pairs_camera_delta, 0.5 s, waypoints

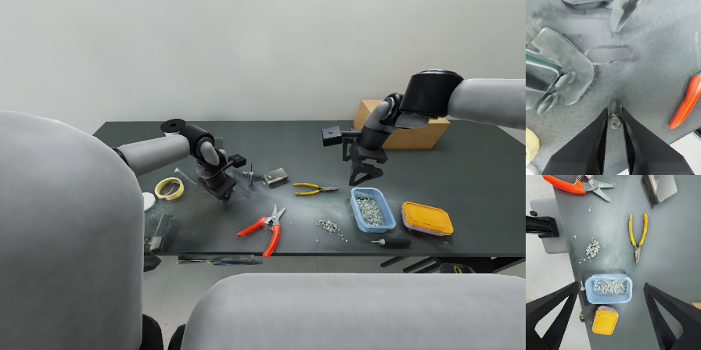R 230 -14 526, -14 67 73, 9 -73 68, 89. L -122 68 645, 13 60 79, 76 45 -46, 19. Base. Camera 561, -1 -69 -72

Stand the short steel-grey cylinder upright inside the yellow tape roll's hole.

R: position x=+0 y=+0 z=+0 | L: position x=-52 y=-28 z=-28 rotation rx=-0.1 ry=+0.0 rz=+0.3 grip=-6 | base forward=+0 left=+0 turn_left=+0.0
